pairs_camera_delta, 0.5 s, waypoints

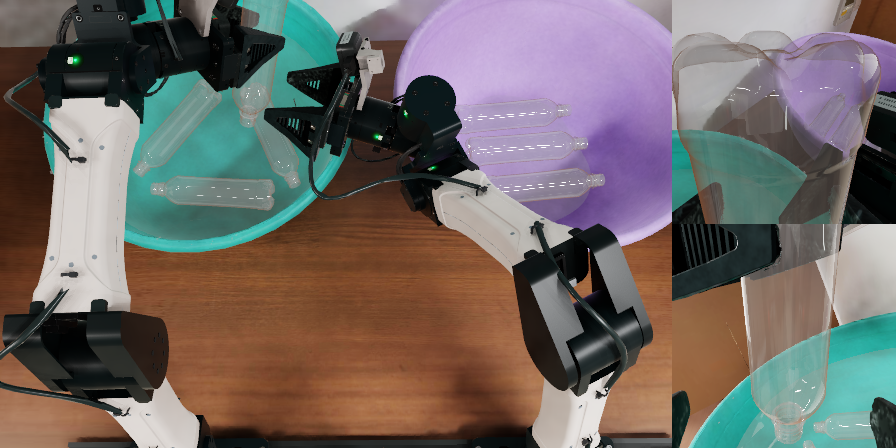R -62 -163 718, -96 -29 3, 23 -66 71, 91. L -87 -228 669, 75 -34 56, 61 67 -41, 50. Camera 900, -2 -37 -93

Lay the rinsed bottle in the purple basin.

R: position x=-26 y=-19 z=+2 rotation rx=-0.1 ry=+0.6 rz=+2.8 grip=+1 | L: position x=+1 y=-2 z=+7 rotation rx=-1.1 ry=+0.5 rz=+0.0 grip=-43
